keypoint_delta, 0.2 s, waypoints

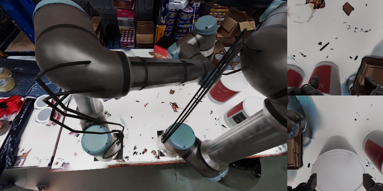R 606 506 463, -29 96 -5, 19 0 -98, 88. L 360 523 470, 42 90 9, -20 0 98, 88. Camera 757, 3 86 51, 100 -3 0

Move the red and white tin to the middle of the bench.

R569553485493491517449490513 L592535510524500480478500476
